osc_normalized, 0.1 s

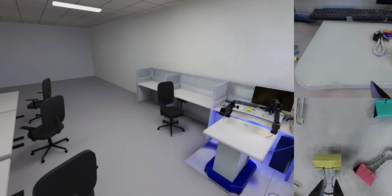R 483 -150 85, 7 6 -100, 47 -88 -2, 12. L 241 319 137, 97 8 -24, 11 -99 9, 88. Camera -2413 -492 1150, 59 73 -35, 78 -63 0

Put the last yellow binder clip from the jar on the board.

[0.000, 0.000, -0.014, 0.000, 0.000, 0.000, 1.00, 0.000, 0.000, 0.000, 0.000, 0.000, 0.000, -1.00]
